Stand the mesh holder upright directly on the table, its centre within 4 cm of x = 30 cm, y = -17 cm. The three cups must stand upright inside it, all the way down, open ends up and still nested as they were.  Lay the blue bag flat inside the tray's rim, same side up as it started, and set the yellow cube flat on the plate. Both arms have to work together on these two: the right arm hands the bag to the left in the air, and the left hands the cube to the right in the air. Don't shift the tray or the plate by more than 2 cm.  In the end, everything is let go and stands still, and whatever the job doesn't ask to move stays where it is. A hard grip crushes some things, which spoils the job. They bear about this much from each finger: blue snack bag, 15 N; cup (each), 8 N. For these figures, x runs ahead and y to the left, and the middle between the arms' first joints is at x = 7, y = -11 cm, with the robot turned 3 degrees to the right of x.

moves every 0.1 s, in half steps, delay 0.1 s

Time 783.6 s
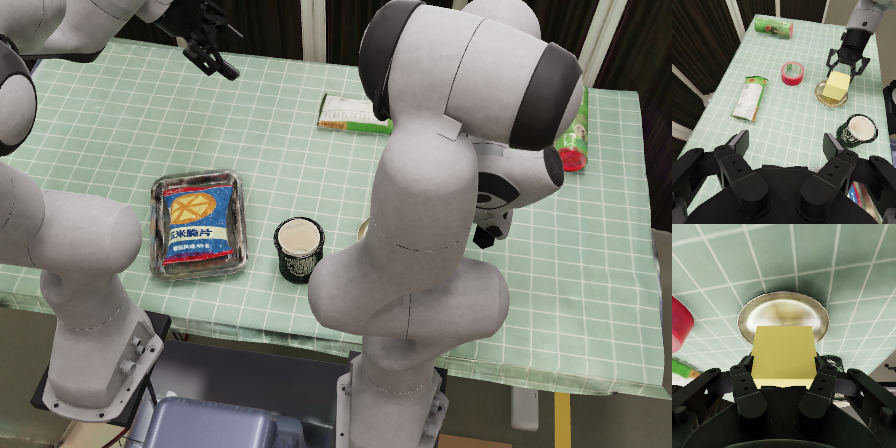C554 R529767445439576520468500405060e532617385 L457707490564576502503500400085e400616378

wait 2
R498516500
R498532500
R498540498
R500544498
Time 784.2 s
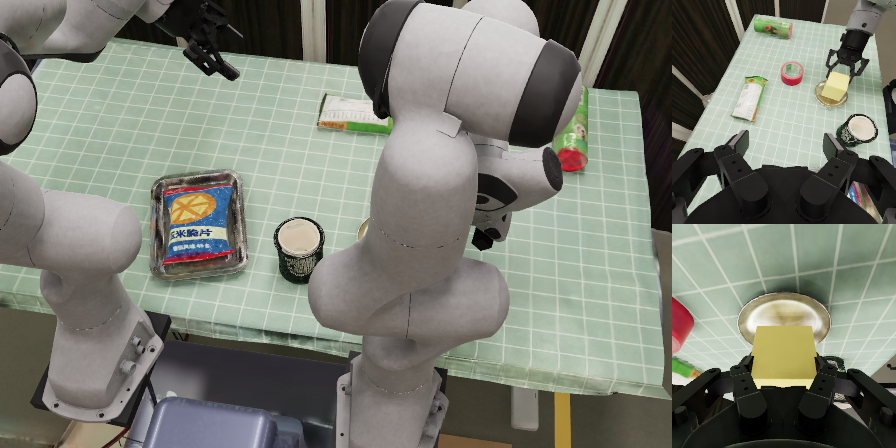C554 R529768445439576522468501405060e532617386 L457707490564576502502500400085e400616378

R503536504
R503526510
R504516512
R502506512
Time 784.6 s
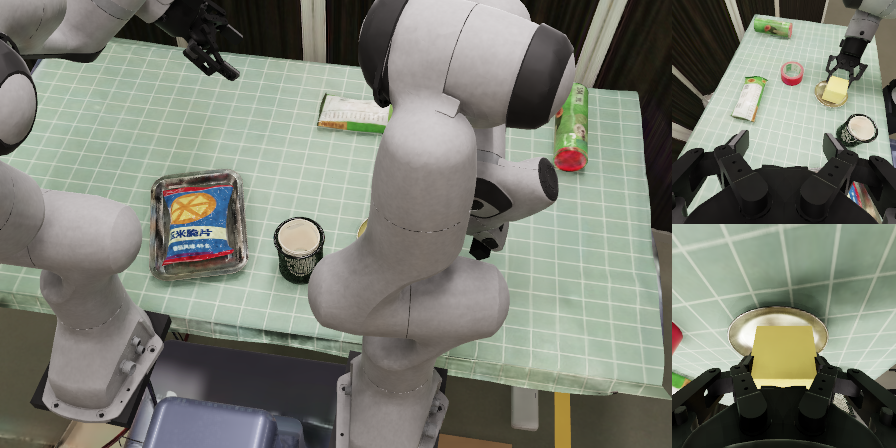C554 R529773443439576521468500405060e532619393 L457707490564576502502500400085e400616378

R500502510
R500502510
R500502510500500500524
R500502510500500500524
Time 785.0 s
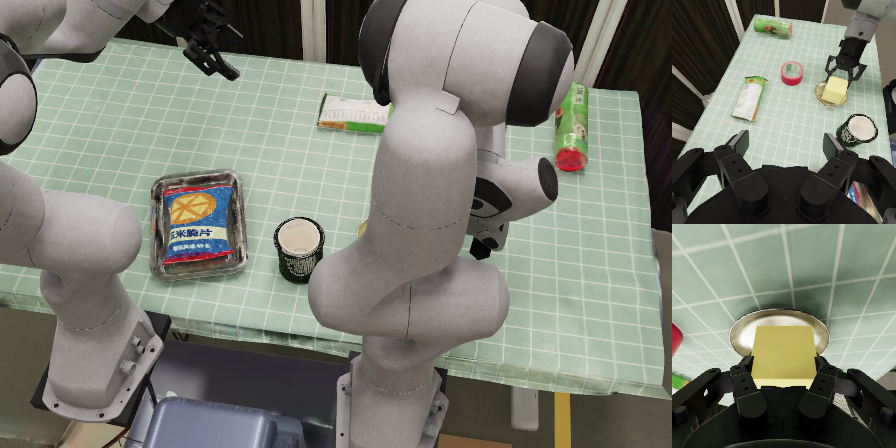C554 R529774444439577521468500405061e532620394 L457707490564576502502500400085e400616378

R499502508500500500524
R499502506500498500513
R518476497
R535452489
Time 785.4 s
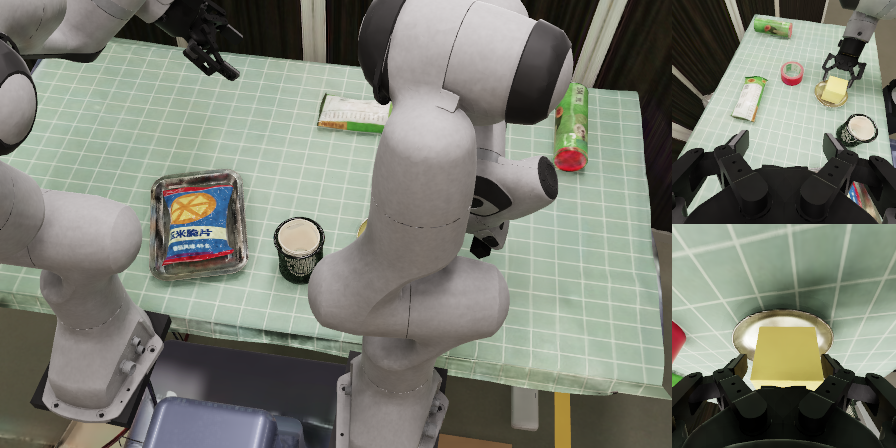C554 R529774445439577521468500405085e532620394 L457707490564576502502500400085e400616378

R559414477
R575376473
R573334475505508505500
R565306476507510505500
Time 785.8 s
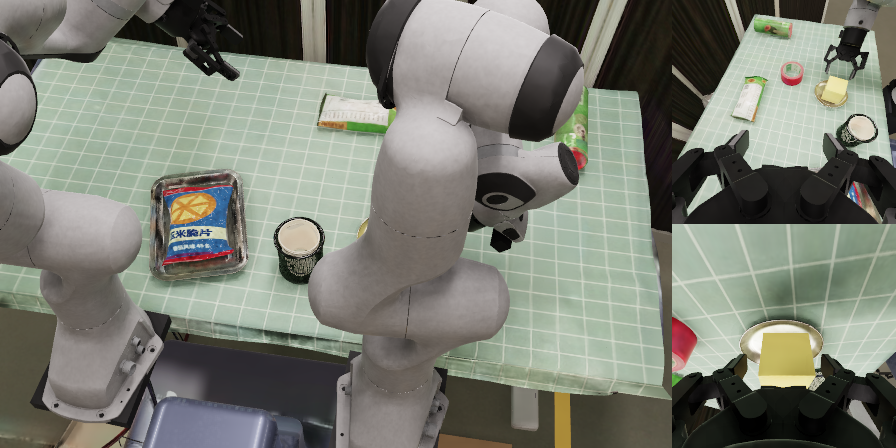C554 R538768442440578515472497404085e533618386 L457707490564576502502500400085e400616378

R545314479509508505500
R531334477509506503500
R511390478504504501500
R501440478
